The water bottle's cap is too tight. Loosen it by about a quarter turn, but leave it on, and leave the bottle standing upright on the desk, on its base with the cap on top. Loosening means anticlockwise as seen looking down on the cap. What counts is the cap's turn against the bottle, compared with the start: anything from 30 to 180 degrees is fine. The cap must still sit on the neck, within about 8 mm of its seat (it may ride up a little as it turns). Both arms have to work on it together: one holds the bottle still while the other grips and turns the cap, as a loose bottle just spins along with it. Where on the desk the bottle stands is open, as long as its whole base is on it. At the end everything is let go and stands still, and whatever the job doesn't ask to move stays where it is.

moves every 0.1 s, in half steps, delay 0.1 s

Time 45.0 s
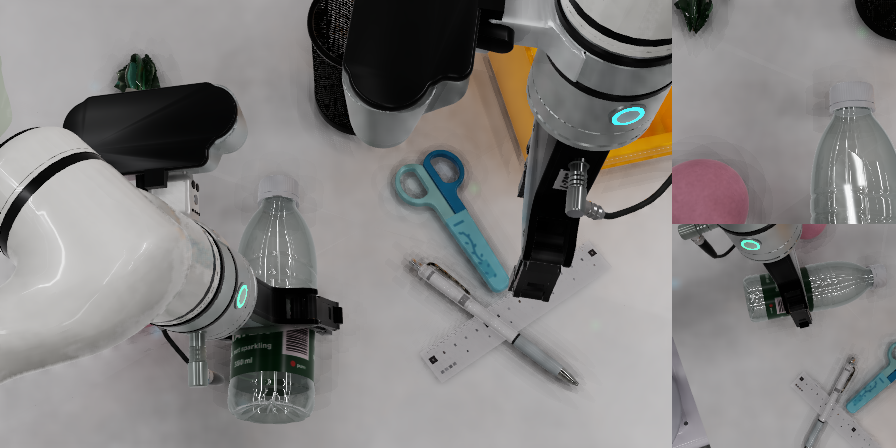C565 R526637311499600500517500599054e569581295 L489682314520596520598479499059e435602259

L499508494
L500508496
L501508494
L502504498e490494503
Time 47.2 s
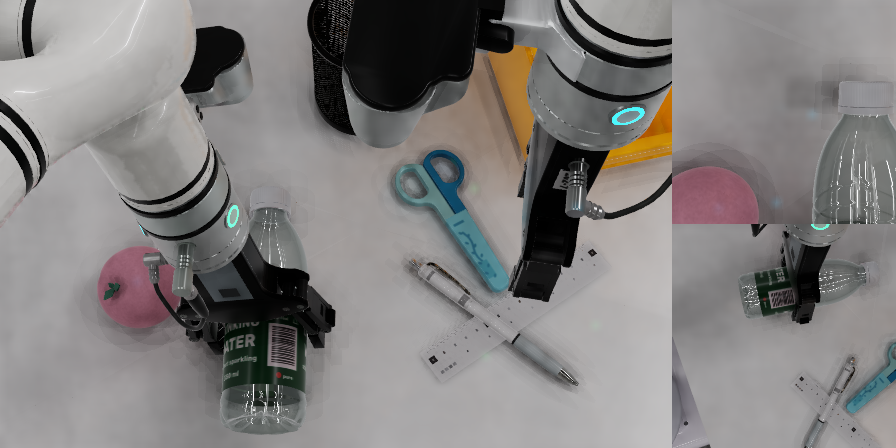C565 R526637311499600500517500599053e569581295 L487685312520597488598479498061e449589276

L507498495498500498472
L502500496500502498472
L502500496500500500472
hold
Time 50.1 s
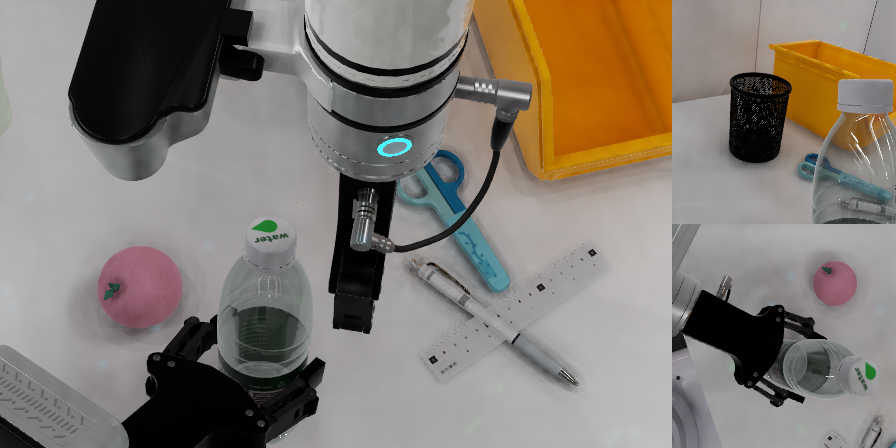C565 R502633305499600500517500599053e553566298 L488668306556544570581487443059e415601213

R484502495e486486499 L510490505523506492490
R486500497 L512490503521506492490
R486502497 L512492503521506492490
R486502495 L510496501519506494490e519516534
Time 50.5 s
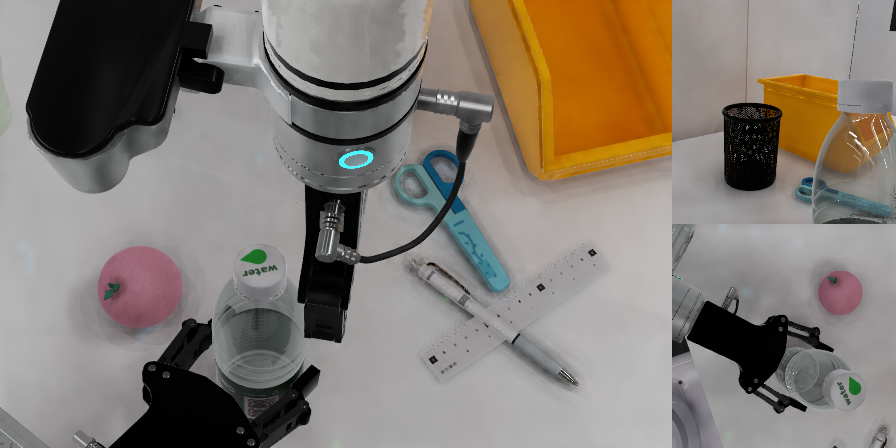C565 R499634304499600500517500599053e550564298 L488670306560530574578494438059e417604217

R488502495 L512490505519506492490e521516536
R488502497 L507492507517504492490
R488502495 L510494503519504492490
R490502497 L516492499515504493490
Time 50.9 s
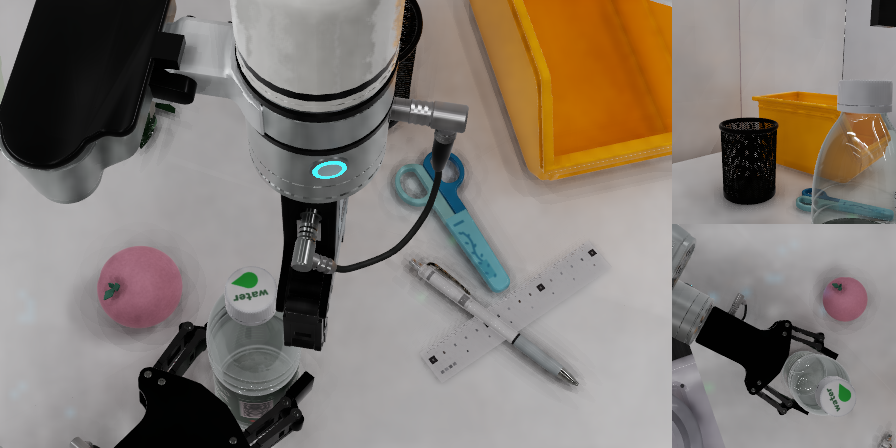C565 R497634303499600500517500599053e548564297 L487671306563520575576499436059e422607222

R494502497 L516488501507502495490
L512486503505502494490
L506490503
L508490501
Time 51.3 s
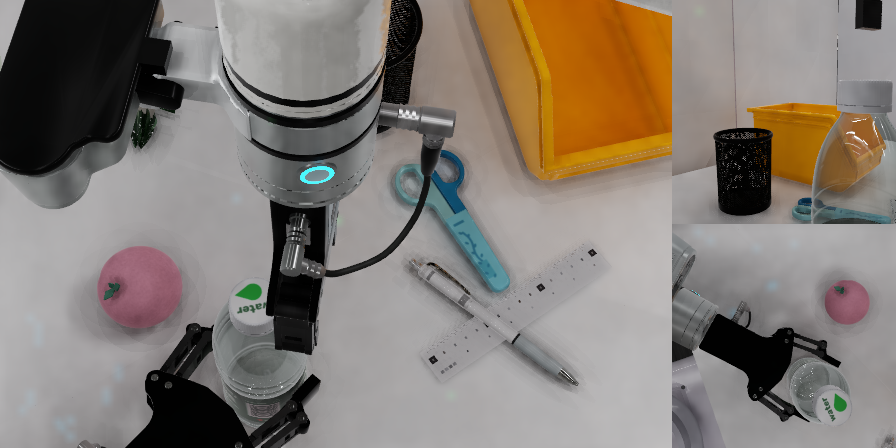C565 R496634303499600500517500599053e547564297 L488671306564516575576501435059e426610224

L508488501
L504494500
hold
hold
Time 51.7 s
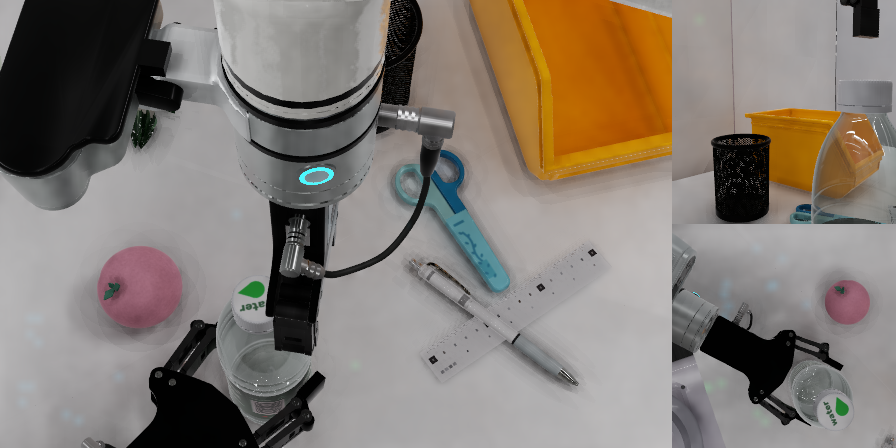C565 R496634303499600500517500599053e547564297 L489670306565514575576500435059e426610225

hold
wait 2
R486506503 L500504500
R471512505 L500508500
R468526503 L502510500
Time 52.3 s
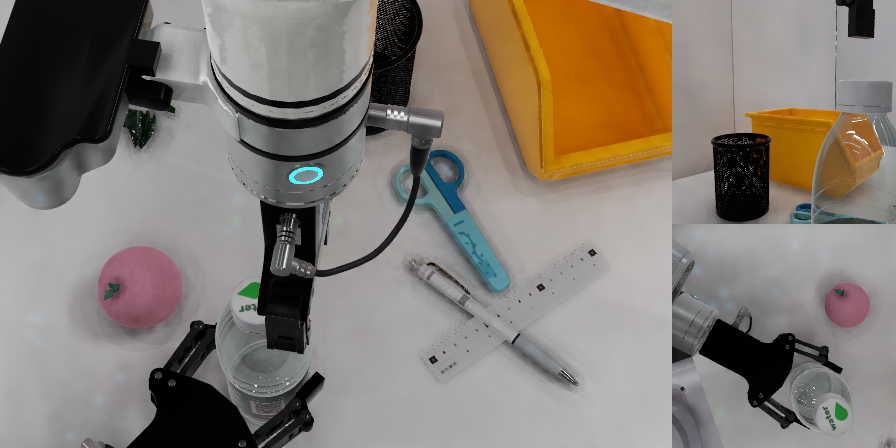C565 R494635303499600500517500599053e545564296 L489671306565514575576500434059e427610225

R474534502 L502508500
R478534502 L502506500
R486518501
R494516499
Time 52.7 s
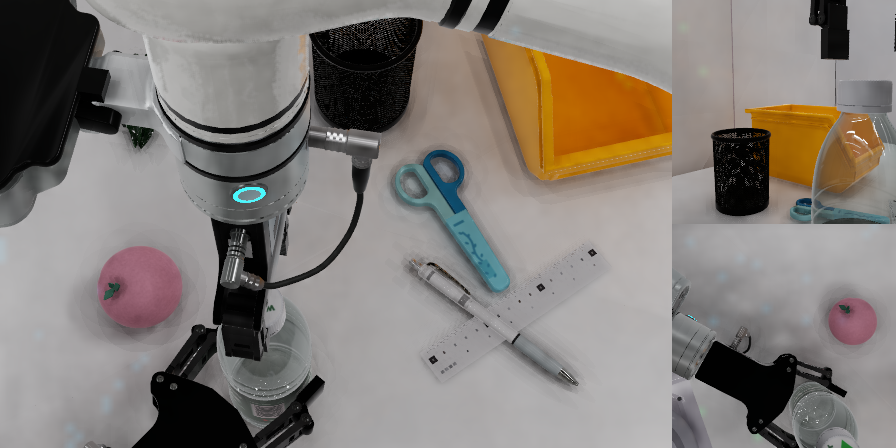C565 R489641304499600500517500599053e541565294 L489672306565514575576500434059e429611226

R498520500 L500502500
R500520500
R500518500 L500504500
R502514500e500494502
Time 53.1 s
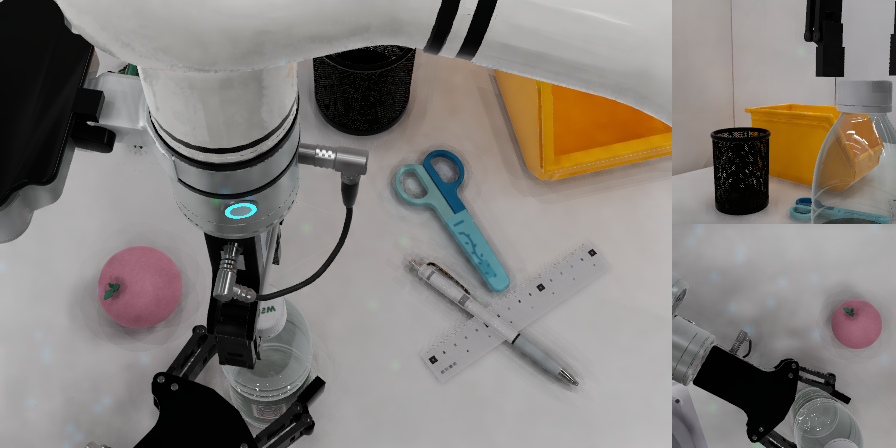C565 R488644304499600500516500599053e540566293 L489673306565514575576500434059e430611227

R502512500e502492502
R500508502
R500510500
R502512500
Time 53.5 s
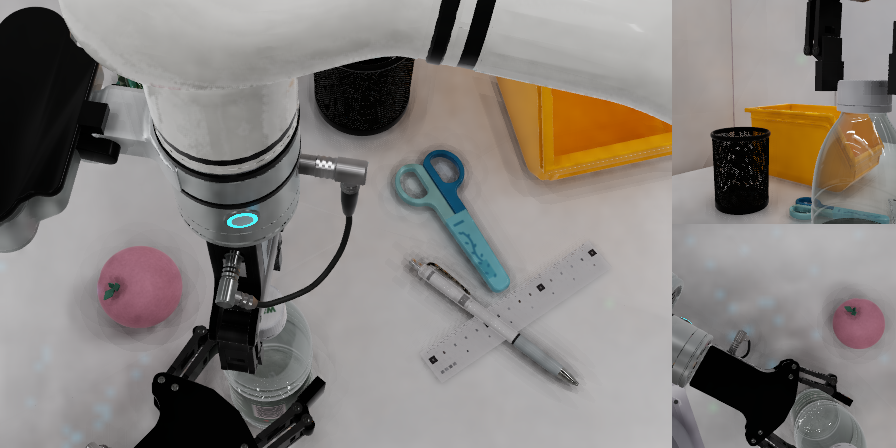C565 R488647304499600500516500599053e540566293 L489673306565514575575500434059e430612227

R502508500500500498462
R502504500500500498462
R500500500500500500475
R500500500498500500487
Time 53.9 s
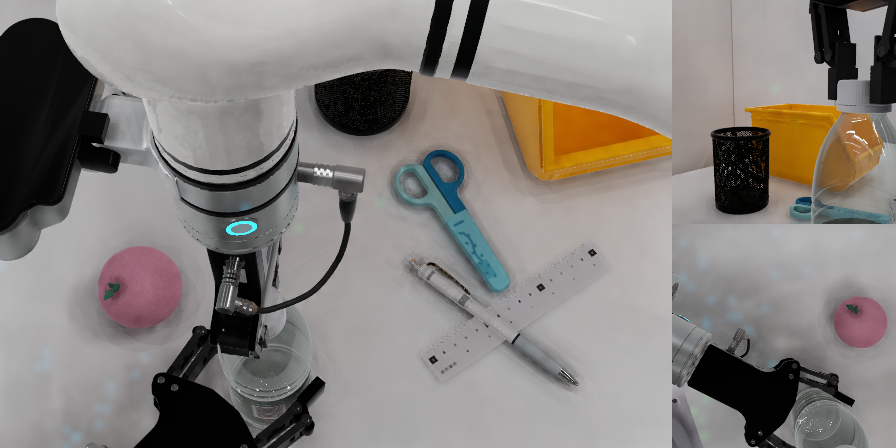C565 R488648304500600500516500599029e540566293 L489673306565514575575500434059e430612227

R500500500498500500487
R500500500500502500487
hold
hold
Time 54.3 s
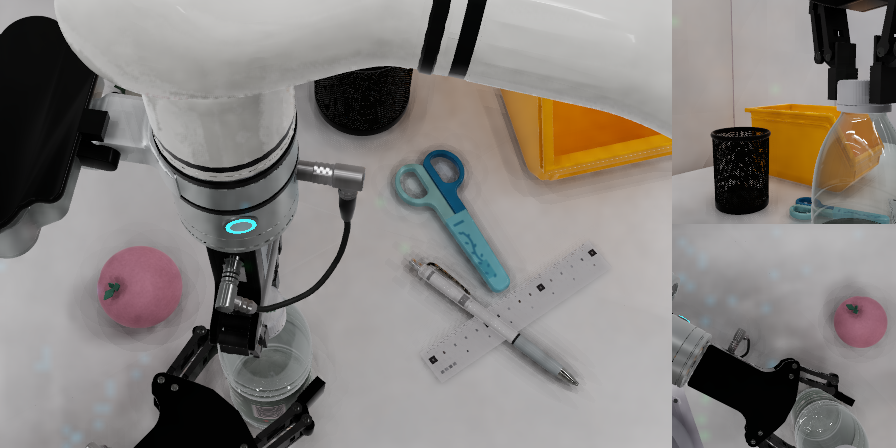C565 R488648304500600500516500599029e540566293 L489673306565514575575500434059e430612227

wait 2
R500500500500474500490
R500500500500450500490
R500500500500428500490
R500500500500412500490
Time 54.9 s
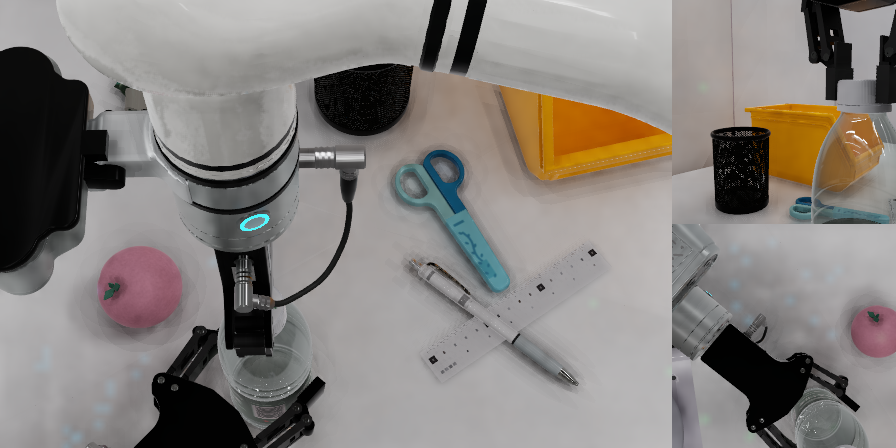C565 R488648304500600500498500600029e540566293 L489673306565514575575500434059e430612227

R502500500500410500490
R500500502500412500490
R500500502500432500490
R500500500502450500490
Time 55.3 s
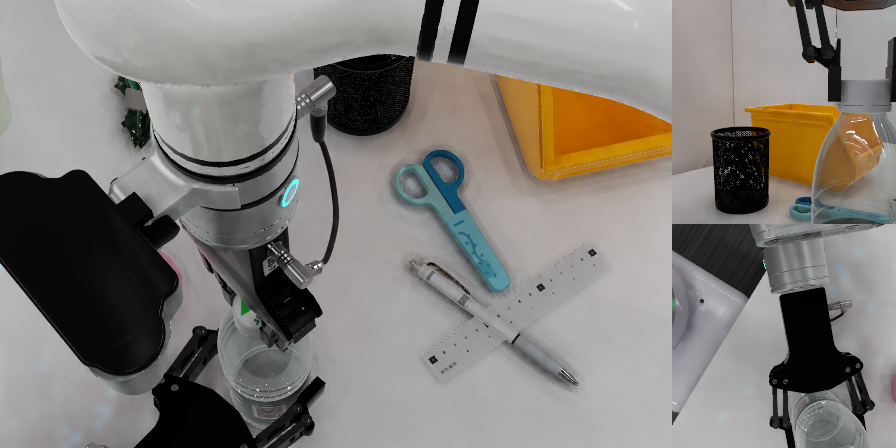C565 R488648304500600499430500572029e539565293 L489673306565514575575500434059e430612227

R500500502502474500490
hold
hold
hold
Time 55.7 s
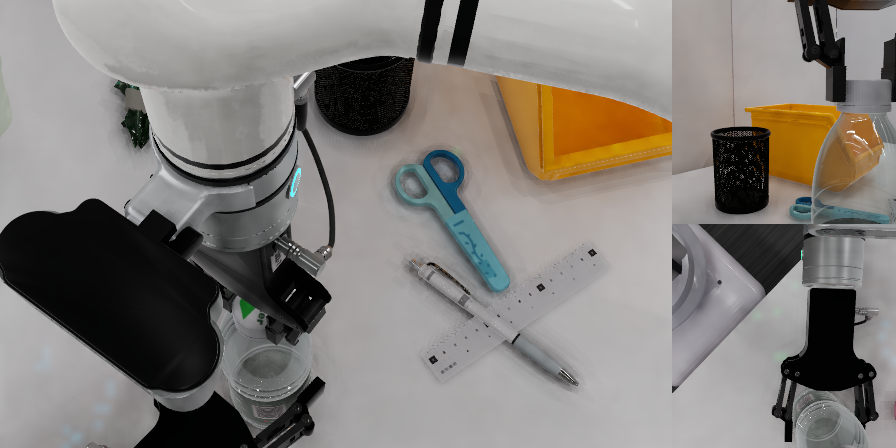C565 R488648304500600500420500559029e539564293 L489673306565514575575500434059e430612227

hold
R500500500500500500521 L500500500500500500514
R500500500500500500521
R500500500500500500516
hold
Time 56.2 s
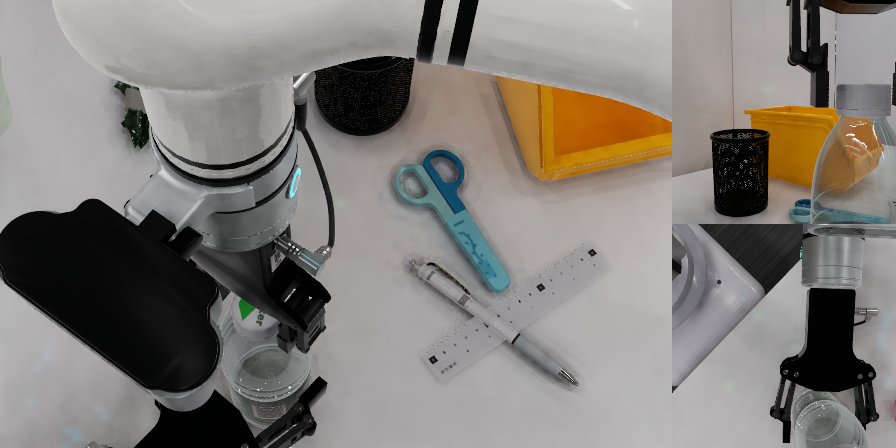C565 R488648304500600500420500559047e539564293 L490672306565513575575500434061e430612227

hold
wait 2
R502486500 L491500489
R502474500 L482496480
R502456504 L469492465
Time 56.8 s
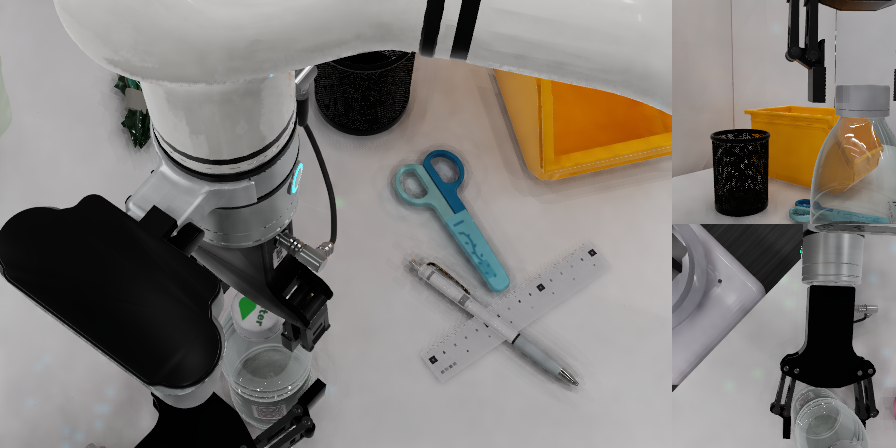C565 R488647304500600500420500559049e540564293 L489672306565513575575500434061e430611227

R503450506 L465490461
R502466504 L473496471
R505474507 L478492478
R507474507 L482488478
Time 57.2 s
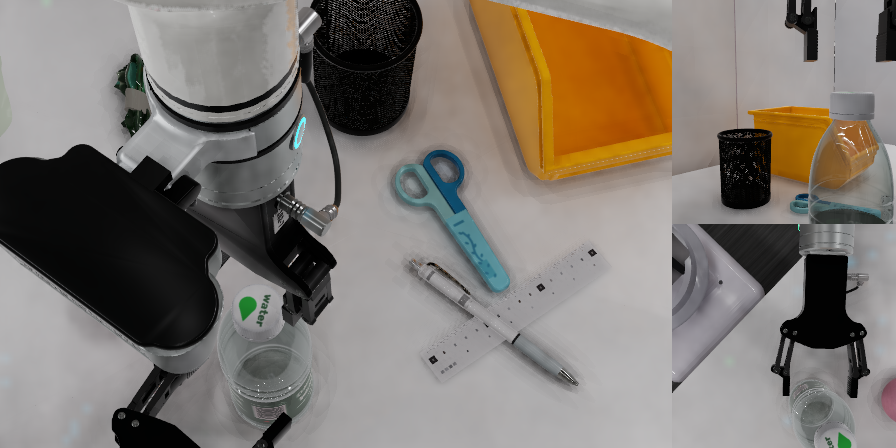C565 R489639305500600500420500560049e540559294 L484671300565514575576500435061e425609222

R507474511 L480492476
R505480507 L484494480
R504484504 L487496485
R507484509 L486490483e479486492
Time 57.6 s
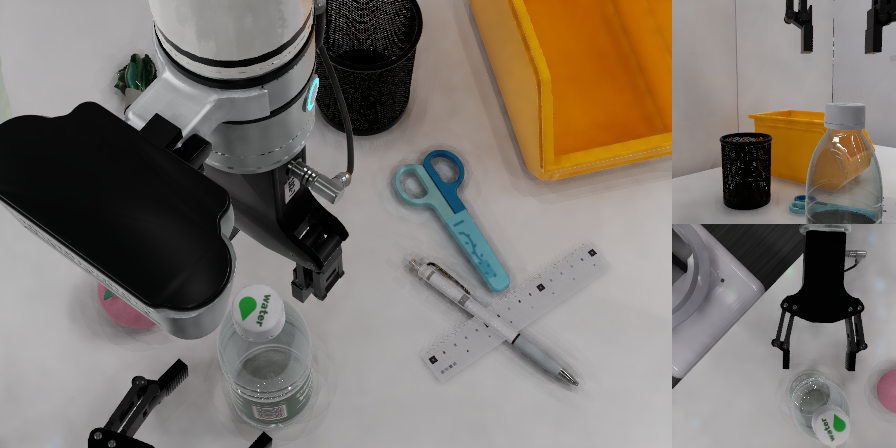C565 R490635307500600500420500559049e541557295 L481668296565513575576500434061e421607218

R513480515 L482486478
R509486511 L481492488
R502496504 L490498495
hold
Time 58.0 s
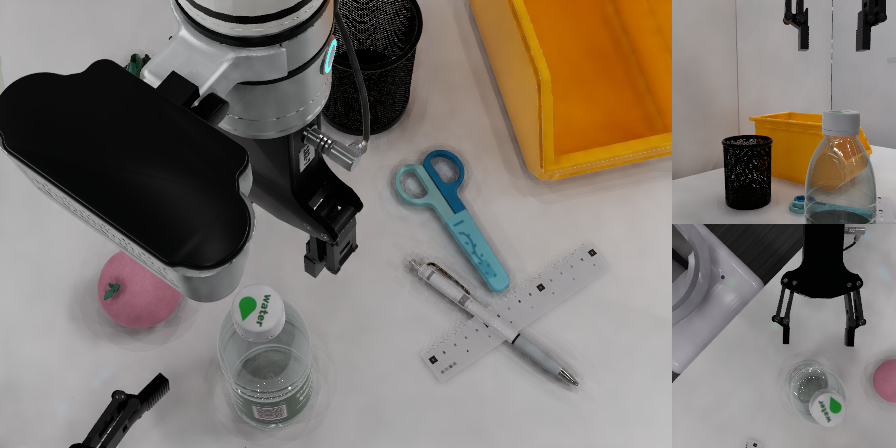C565 R492632309500600500420500560049e542555296 L478666293565513575575500434061e418605217

hold
hold
hold
hold
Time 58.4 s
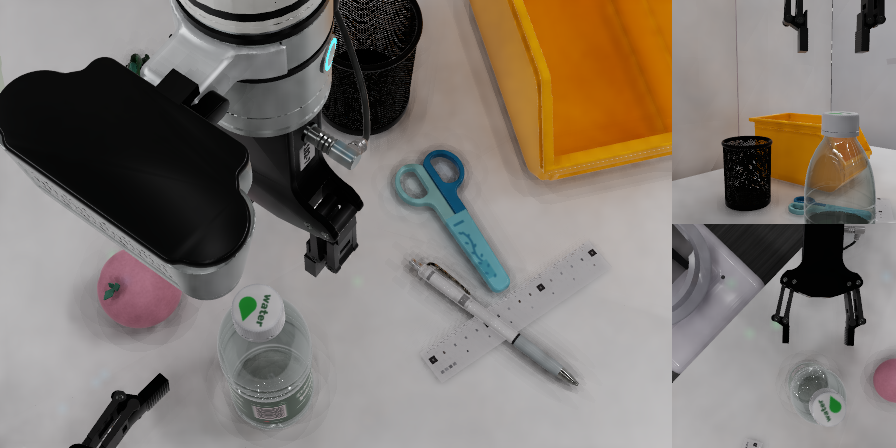C565 R492632309500600500420500560049e542555296 L478666293565513575575500434061e418605217

hold
hold
hold
hold
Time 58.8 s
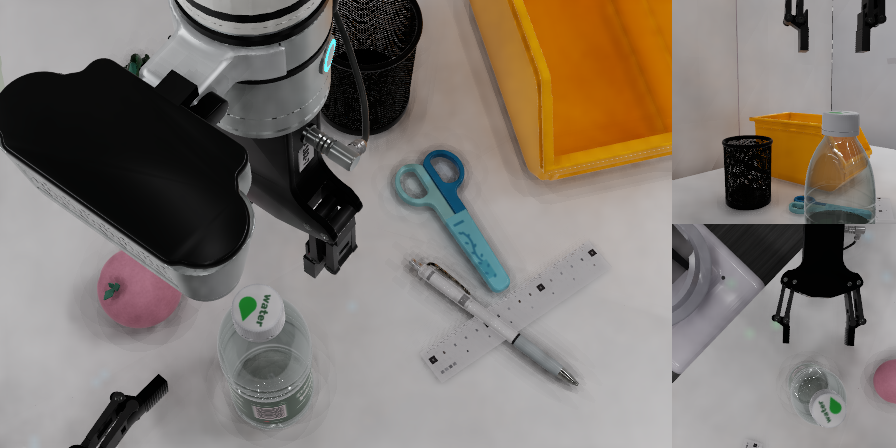C565 R492632309500600500420500560049e542555296 L478666293565514575575500434061e418604217

hold
hold
hold
hold
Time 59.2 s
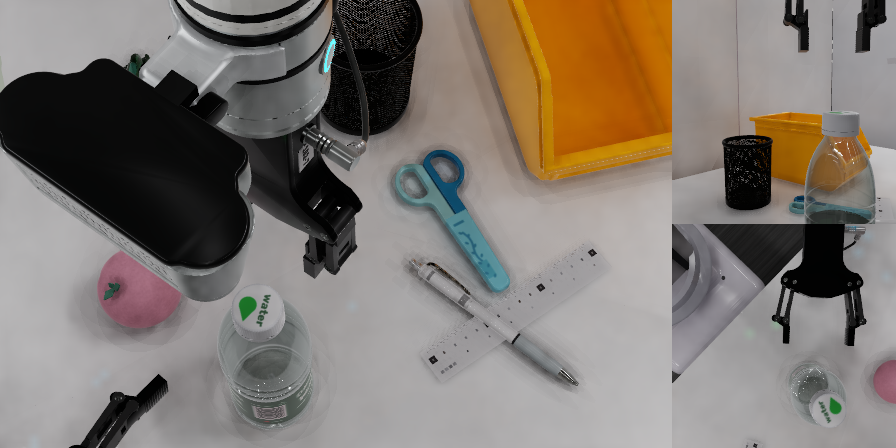C565 R492632309500600500420500559049e542555296 L478666293565514575575500434061e418604217

done
